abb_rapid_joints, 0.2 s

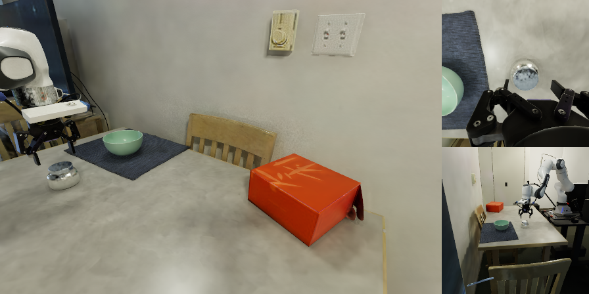R joints 26 28 2 -116 -1 145 -63, 532 285 95, 0 0 -100, -100 0 0, 87. Camera 313 -445 414, 77 49 -41, 55 -83 3
MoveAbsJ [26.3,28.0,2.1,-115.7,-1.0,144.5,-63.0], vmax, fine, tool0;
g_MoveTo 87.5;

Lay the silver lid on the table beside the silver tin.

MoveAbsJ [26.5,32.7,1.9,-113.7,-1.4,146.9,-62.8], vmax, fine, tool0;
g_MoveTo 87.6;
